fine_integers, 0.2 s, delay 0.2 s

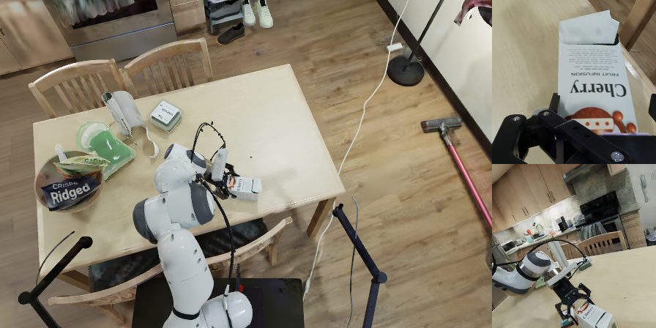R 556 -74 75, -15 -73 -66, -98 18 3, 88. Camera -100 -114 1575, 45 0 -89, -1 -100 -1
55585,-7442,7478,15424,-18327,6636,8820

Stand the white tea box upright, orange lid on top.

56270,-7408,7211,15268,-18126,7057,8820
